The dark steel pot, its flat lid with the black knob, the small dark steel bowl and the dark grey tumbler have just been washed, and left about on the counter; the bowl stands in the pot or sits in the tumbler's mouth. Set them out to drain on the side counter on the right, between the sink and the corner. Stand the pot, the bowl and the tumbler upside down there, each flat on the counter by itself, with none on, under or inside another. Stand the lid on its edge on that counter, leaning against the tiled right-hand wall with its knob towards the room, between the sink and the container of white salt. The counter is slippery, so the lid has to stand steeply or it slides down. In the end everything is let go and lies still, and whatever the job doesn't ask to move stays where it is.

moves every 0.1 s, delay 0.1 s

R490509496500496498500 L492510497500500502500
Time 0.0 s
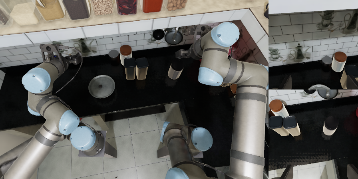C563 R571650375499589546600500502087 L421646376500553585600499501088

R481517492499492496500 L483519495501499504500
R467531487498485492500 L471534492500499507500
R461537485497481491500 L466541492500498510500
R452546486495476489500 L459550492496497513489
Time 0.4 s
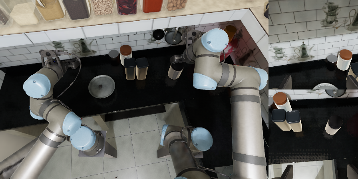C563 R561660371499590544598493518087 L412656374495553585600507502088

R449549488493474488500 L458554494493496515489
R446552494491472486495 L454556495488496516482
R446552498489472486495 L454557496486496516492
R446551504488473486492 L453556496483496514486
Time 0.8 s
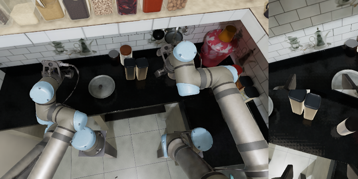C563 R542678369500594534584481551083 L396676372480560577596527505069

R446550505487475486500 L454557496482496513493
R445548508488476486495 L454556494480498511486
R444548508488476486500 L454557493480499510493
R444547511489477487500 L454557492480500508486
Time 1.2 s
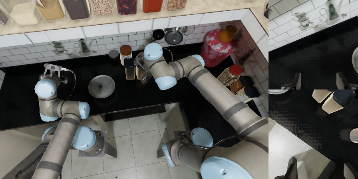C563 R525694370508597521563479574078 L381694370468571563592540501058

R444547512489478487500 L456556493481500508493
R445546516490481489495 L456557491481501506485
R444546518490482490495 L456555491482502505493
R444545521491484492493 L455556490484502503486
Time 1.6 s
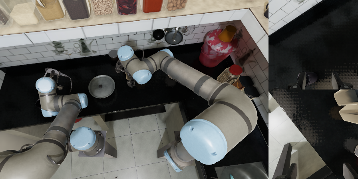C563 R502713376520598510535483592073 L363718366461582542587548488040

R444544521491485492500 L456556490485503502493
R444543522492486494500 L457556490486503501487
R444543523493487494500 L457556490487504501494
R444544523493488496495 L458556490489505501495
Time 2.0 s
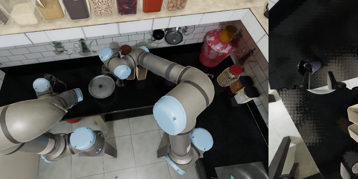C563 R484727383526596505519490598070 L349736363460587529586546477029

R444544523493489496495 L458557490490505500500
R444544524494489498495 L459557491492505500500
R443543524495490499500 L459556491493505500500
R444544524496490500500 L466550492495505501500
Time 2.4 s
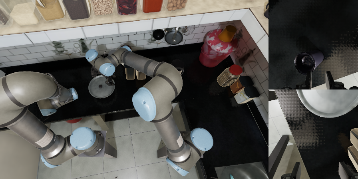C563 R463743392529596501504497600065 L333756359462590520584543466026

R444544523496491500500 L472544494497504500500
R444544523498490501500 L481534497498503500500
R445544523498491502500 L485528499
R451539520500492503500 L493515501
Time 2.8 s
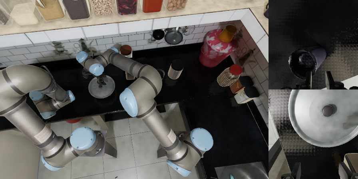C563 R443758401528596501492501600065 L324772357462591518582542461026

R457535517500493503500 L497506501
R468526512501495502500
R474522510500496502500
R487512504
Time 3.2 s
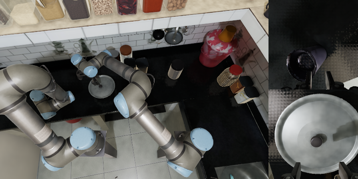C563 R427770408525597504484500599065 L322774357462591518582542460026

R494506501
hold
hold
hold
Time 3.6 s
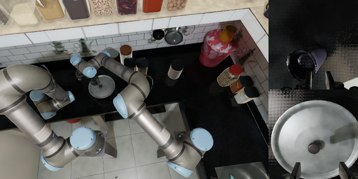C563 R426772408524597504483500599065 L322774357462591518582542460026

R500508496 L493507499
R499516491 L486513497
R502524491 L482523498
R503526495 L484526501
R507529499 L488526503
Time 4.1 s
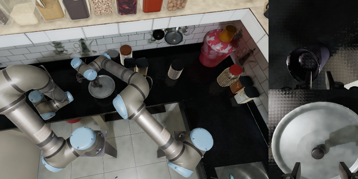C563 R426777406524597504483500599065 L318779357462591518582542460026

R508531501 L491522503
R508527501 L494517502
R506523501 L494515502
R505517501 L497508500500500500474
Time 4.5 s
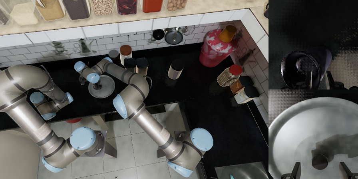C563 R428787406524597504483500599065 L315787359462591518582542460026

R505516501 L499503499500500500474
R503509500500500500460 L501499499500500500476
R502504500500500500460 L500499499500500500492
R501501500500500500460 L500500499500500500493
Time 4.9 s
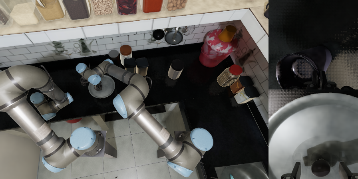C563 R429791406524597504483500599058 L314788359462591519582542460008

R500499501500500500460 L500501499500500500493
R500499501500500500464 L500501499
R500499501500500500469
R500500501500500500469
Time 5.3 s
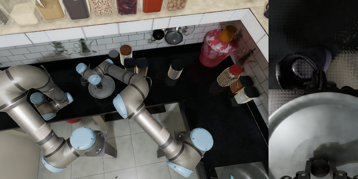C563 R429791406524597504483500599032 L314788359462591519581542460008

R500500500500500500469
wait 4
R500492500 L500490500
R500484500 L500481500
R504477500 L502476501501500500493
R507475501 L504479502502499500493
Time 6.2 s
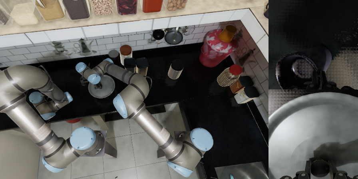C563 R429788406524597504483500599032 L314784359462591519582542460008

R521476499501503499490 L517483507509498497493
R533477498502506499490 L528484512514498495493
R551478492503509498490 L546487519520498490493
R560478489503510498490 L555490523522497487493
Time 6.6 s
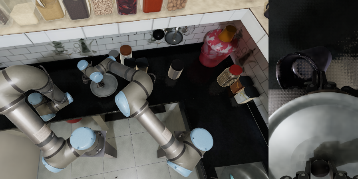C563 R438781405525597504488500599032 L321778361466589529584543467008

R568481485503511498490 L566495525523497482493
R569483486503511499490 L570500524521498480493
R571490487505511499490 L573501522517500478493
R572494490506511498490 L573501520514501478493
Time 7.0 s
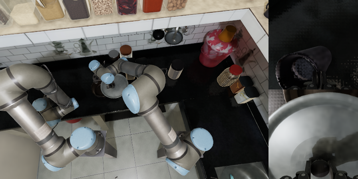C563 R463775399528596503501496600032 L345777370484584552593530480008

R573500493507512498490 L572498521511503479493
R573502495507513498490 L572497522509505480493
R574504496508514499490 L572495522506506482493
R574504497509514498490 L572494520504507482493
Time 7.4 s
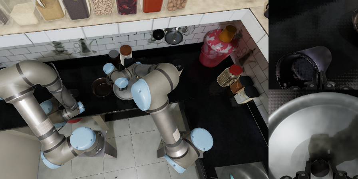C563 R493775396532595507518486597032 L375776378511576564597505478008

R574505497509514498490 L573494518502508483493
R573506497510514498490 L573494517501509484493
R573506497510515498490 L574494514499509485493
R573505498511516498490 L574494511497509486493
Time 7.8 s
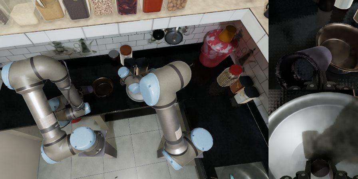C563 R520778395536592513535474590032 L401773385533571563594486468008

R574505499510517498490 L575494509496510486493
R574505499511518498490 L575495509496510487493
R575504500511519498490 L575496509496510487493
R574503500512519498490 L574497510495510488493
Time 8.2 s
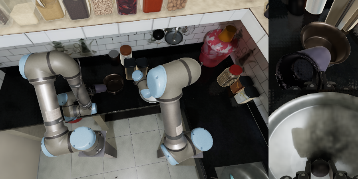C563 R544780394541590516550464578032 L425772387549567555586470459007

R575503499512519498490 L574498510495510488493
R574503498511520498490 L574499509494510488493
R575504496511521497490 L574501509494510489493
R575503495511521497490 L574501509494510490493
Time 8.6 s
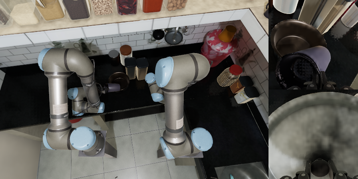C563 R571781394547586518566452557032 L452771391566562544575455451007

R574503492512521497490 L574503508494509491493
R574502491512522497490 L574503507494508491493
R574501489513523497490 L574504505494508492493
R574499487513523497490 L574504505494508493493
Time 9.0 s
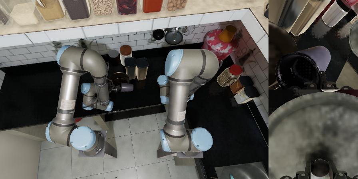C563 R602782391556581516577441525032 L482772394578555530562442447007

R573498484513524498490 L575504503494508493493
R572498483514524498490 L575505503494507493493
R572497482515525499490 L574506501494507494493
R572497481516524499490 L574506501494506494493
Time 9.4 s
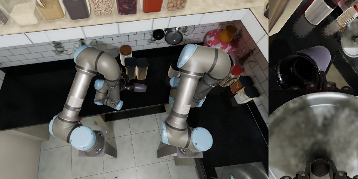C563 R629781385563577512578438490032 L510774395584550518551433446007

R572496479517524499490 L574507500494505495493
R571496478517523499490 L574507500494505495493
R571495476518523498490 L574507499494504495493
R570494476518522498490 L574507499494504495493
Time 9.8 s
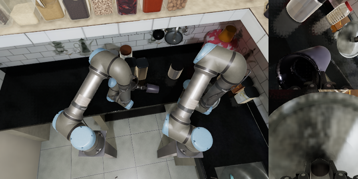C563 R652779378566574509571442459032 L533776395588546510544427448007

R569494474519521497490 L574507498494503495493
R569493474519520497490 L574506499494502495493
R568494472519519496490 L572505497494501495493
R568493470518519495490 L570505497495501496493
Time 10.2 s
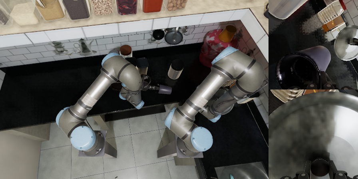C563 R680777368572569508551455427032 L563779394592540503537420453007

R567495468518517494490 L559503497496501497493
R567495467518516493490 L550502497496501497493
R567498466517513492490 L536501498497500497493
R566499466517513492490 L528501498498500498493
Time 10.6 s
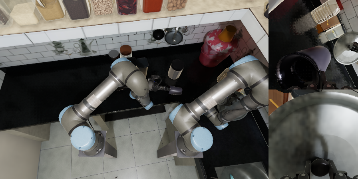C563 R702775357578562508533469411032 L581780393593537500533416456007

R566502466516510492490 L514501499
R566504467516509491490 L507500499
R567507467515506490490
R566509468514506490490
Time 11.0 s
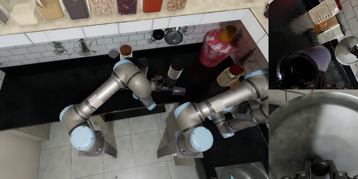C563 R726776345585551509519485403032 L586780393593536500532416457007

R562509467512504490490
R558509467510503491490
R548510476507502493490
R541510486505501496490
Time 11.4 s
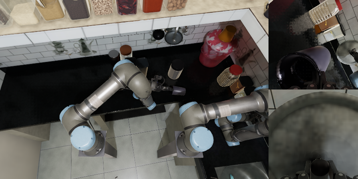C563 R749779333591539511513498401032 L586780393593536500532416457007

R529511497
R524511499
R514509502
R510507501
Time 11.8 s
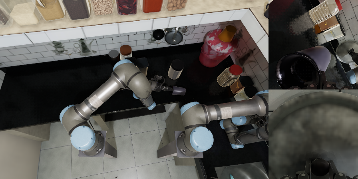C563 R760782331592536512512500401032 L586780393593536500532416457007

R506506501
R506506501
R503504501
R501502500
